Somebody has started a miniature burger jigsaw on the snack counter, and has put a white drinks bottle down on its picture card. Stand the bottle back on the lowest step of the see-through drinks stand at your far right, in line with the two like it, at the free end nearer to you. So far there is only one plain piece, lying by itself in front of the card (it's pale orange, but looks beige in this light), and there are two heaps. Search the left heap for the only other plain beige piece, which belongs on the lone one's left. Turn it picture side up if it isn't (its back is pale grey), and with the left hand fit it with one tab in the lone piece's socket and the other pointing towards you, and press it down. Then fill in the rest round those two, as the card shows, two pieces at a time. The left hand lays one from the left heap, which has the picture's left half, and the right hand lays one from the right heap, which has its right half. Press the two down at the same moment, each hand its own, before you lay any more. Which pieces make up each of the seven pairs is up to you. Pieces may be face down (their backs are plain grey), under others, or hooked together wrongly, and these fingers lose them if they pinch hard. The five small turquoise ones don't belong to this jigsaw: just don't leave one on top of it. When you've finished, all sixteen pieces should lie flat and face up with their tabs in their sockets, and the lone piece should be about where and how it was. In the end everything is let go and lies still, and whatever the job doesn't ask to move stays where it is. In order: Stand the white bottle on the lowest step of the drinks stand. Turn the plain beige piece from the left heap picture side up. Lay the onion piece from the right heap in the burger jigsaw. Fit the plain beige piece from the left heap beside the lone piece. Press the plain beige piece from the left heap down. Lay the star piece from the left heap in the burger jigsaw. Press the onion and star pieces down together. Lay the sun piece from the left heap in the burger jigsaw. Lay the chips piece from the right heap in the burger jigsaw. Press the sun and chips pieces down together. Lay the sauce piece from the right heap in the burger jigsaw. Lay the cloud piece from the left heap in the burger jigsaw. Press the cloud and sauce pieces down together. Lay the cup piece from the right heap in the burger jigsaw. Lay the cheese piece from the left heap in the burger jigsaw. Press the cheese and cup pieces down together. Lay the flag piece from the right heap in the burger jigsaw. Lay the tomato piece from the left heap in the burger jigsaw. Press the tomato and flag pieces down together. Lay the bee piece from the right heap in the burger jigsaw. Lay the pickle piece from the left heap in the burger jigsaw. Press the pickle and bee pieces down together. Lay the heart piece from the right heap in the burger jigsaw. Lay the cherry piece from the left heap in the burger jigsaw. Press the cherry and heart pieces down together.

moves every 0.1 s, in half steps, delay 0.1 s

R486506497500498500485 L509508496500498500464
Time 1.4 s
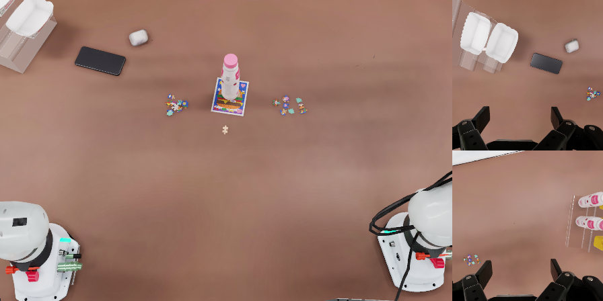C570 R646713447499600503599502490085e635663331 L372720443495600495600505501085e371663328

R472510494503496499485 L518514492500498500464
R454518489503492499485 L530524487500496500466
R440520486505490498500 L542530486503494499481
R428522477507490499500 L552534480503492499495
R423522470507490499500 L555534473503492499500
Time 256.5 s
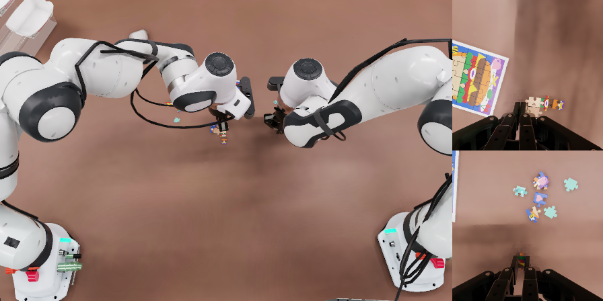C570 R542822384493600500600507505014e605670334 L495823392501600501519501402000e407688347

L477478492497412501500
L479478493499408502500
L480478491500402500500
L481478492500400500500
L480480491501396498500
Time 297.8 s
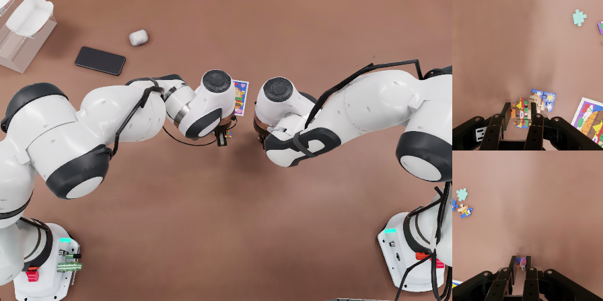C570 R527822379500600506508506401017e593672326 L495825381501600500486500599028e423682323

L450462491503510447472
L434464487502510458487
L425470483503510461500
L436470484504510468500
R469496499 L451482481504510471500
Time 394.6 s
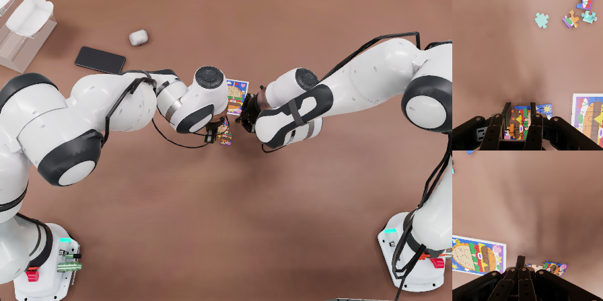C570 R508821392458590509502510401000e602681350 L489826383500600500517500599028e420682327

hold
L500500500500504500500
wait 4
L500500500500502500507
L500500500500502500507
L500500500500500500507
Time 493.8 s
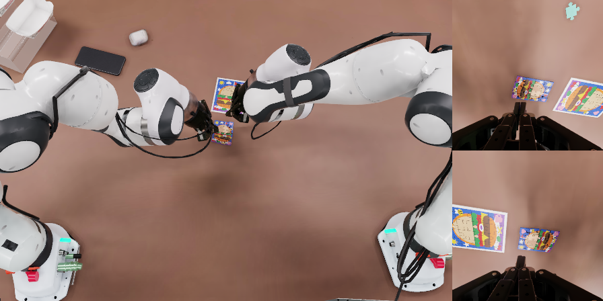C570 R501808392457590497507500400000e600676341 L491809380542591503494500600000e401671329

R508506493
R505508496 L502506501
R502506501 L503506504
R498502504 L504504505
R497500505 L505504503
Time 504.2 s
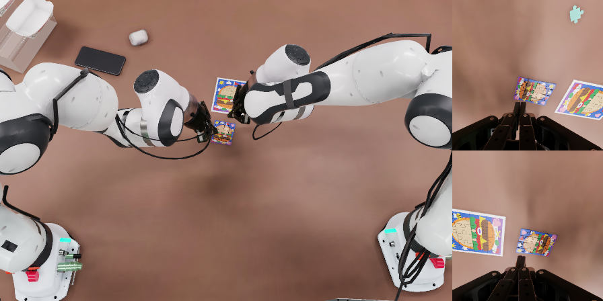C570 R502809391459591496507499400000e600676341 L491810379542591502493501600000e401670328

R495498504 L506500506
R495498504 L504500505
R496498503
hold
hold
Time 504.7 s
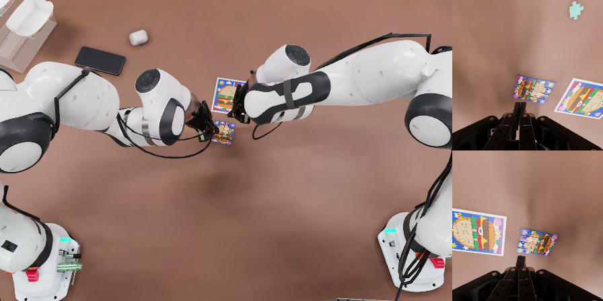C570 R502809392458591497507500400000e600676341 L492810380542591502493501600000e402671329

hold
R501504498510504503500 L503500529
R507510495517508502500 L507500558
R510526490518510500500 L510514575
R516536483512508499500 L510526574
R516536483507506499500 L510536558494500499500
R513536489503506499500 L511542535494502499500
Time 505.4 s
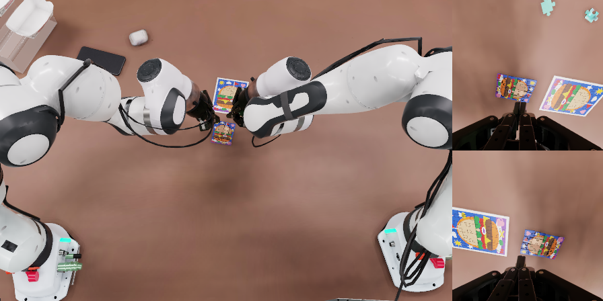C570 R501812392457590506504509400000e598677341 L492811390542591504493499600000e403674333

R512532495 L508540518
R511528497 L507534508
R511524497 L504526505
R506516497 L504516505
R506514497 L503512504
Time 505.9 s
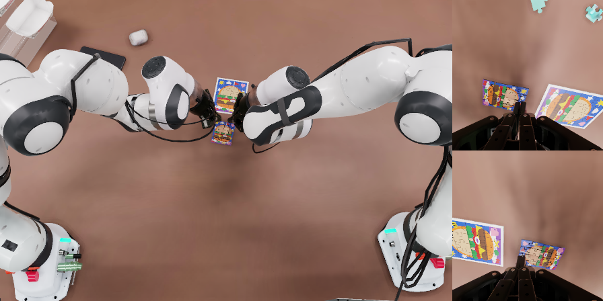C570 R502817391458590508502510401000e596680344 L494818393542591502492502600000e405679339

R505514498 L503514504
R504514500 L501516503
R506516501 L500518504
R505514503 L500514504
R504510502 L503508504
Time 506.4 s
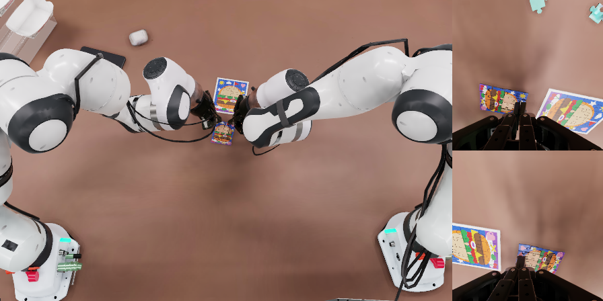C570 R503820390458590508502510401000e596681345 L493821393542591501493502600000e406681340

R503504504 L504502502
L504498502
L504498502
L502498501
hold
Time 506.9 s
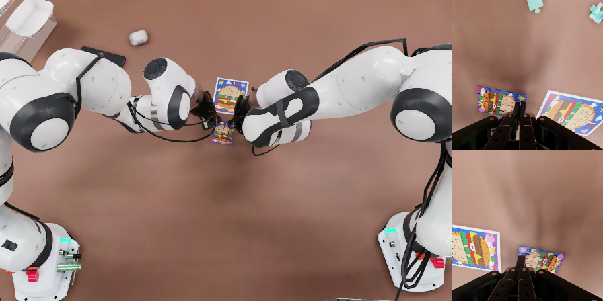C570 R503820391458590508501510401000e596682346 L494822394542591501493502600000e406682341

hold
hold
R501504498 L499504497
R502508496 L500506496
R502512496 L500508496
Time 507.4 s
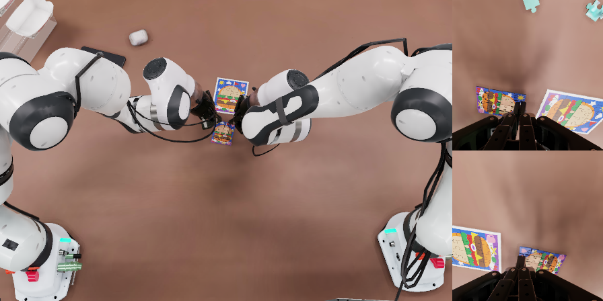C570 R503820391458590508502510401000e596682346 L494822394542591501495501600000e406682342

R501514498 L500510496
R501514498 L499510497
R501514498 L499510497
R500514500 L499510497
R500512500 L499510497
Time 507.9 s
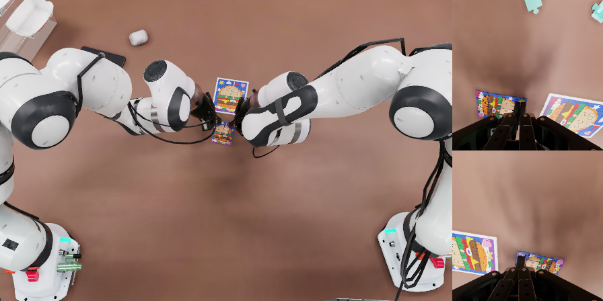C570 R503823390458590508502509400000e595683347 L493824393542591501495501600000e406683343

R501512498 L499510493
R502512496 L499510488497498501500
R500512496498500499500 L499510486
R502514492 L499514481
R504514493 L499514481
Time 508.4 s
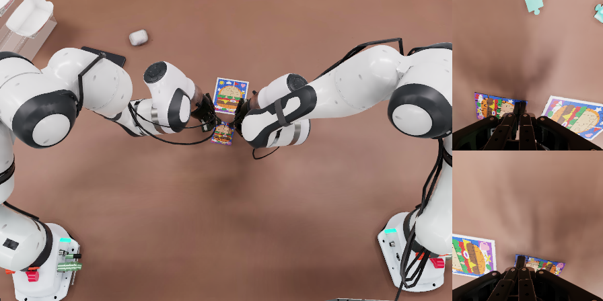C570 R503824390458590508502510400000e595684348 L494825393542591502495500600000e406684343

R504514493 L498514483
R504514493 L498514483
R504514493 L495514484
R504514493 L495514484
R504514493 L495514484
R503500495 L497500489
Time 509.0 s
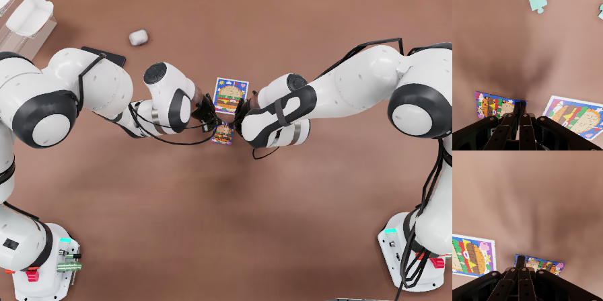C570 R503824390458590508502510400000e595684348 L494825393543590502494501600000e406684343

R501488498500500500500 L497488494499500502500
R500476500 L497476496
R499464502 L497464501
R499458502 L496456503
R502452501498498499500 L495448502
R504442502496496500500 L491438504
R505434503494496499500 L488428505502498501500
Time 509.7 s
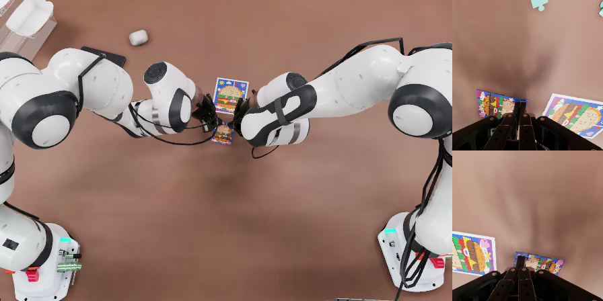C570 R502823390457590507502509400000e596683348 L494824393543590501495501600000e406683343

R507428504492496498500 L486422506
R509424505492496498500 L483420502
R509426505492496498500 L479426498
R510428503492498498500 L479432498498496504500
R511436501493498496500 L480444496498494504500
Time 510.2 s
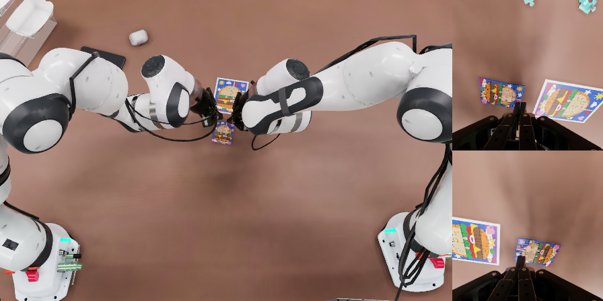C570 R501816390457590500506503400000e598679344 L495816394544590502496499600000e404679339

R512442502493500496500 L480456494498494504500
R514454503 L483464493498496504500
R514464503 L485468494498496504500
R515470501 L486468497
R513474500 L486466497
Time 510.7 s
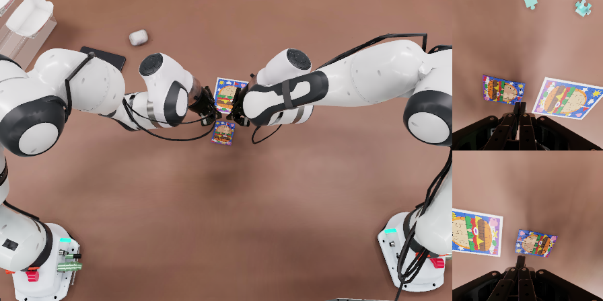C570 R501811390456590496508500400000e600677342 L494814394544590503495500600000e403677337

R513474500 L488466498
R513474500 L491472500
R513474500 L494482499
R512480499 L496494500
R511490497 L499504502
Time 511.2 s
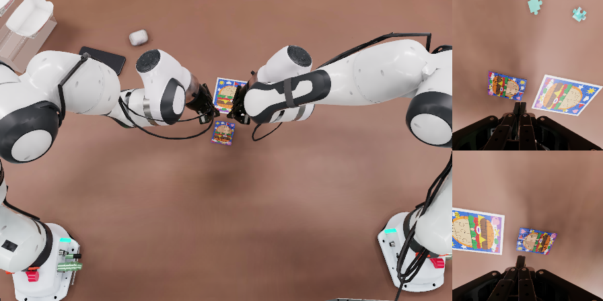C570 R502808391457590496507499400000e601676341 L492809393543590503493500600000e402674334

R510500494 L501508503
R506506492 L503508504
R503508495 L504508505
R500506500 L504506505
R497502505 L505506503
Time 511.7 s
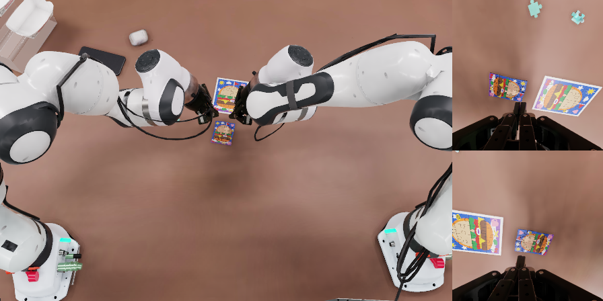C570 R503807390458591496507499400000e601674339 L491809393542591503493500600000e402673333

R496500507 L505506503
R496500507 L504506505
R495500504 L506506506
R495500504 L506504506
R495500504 L508502506
R495502502 L506500506
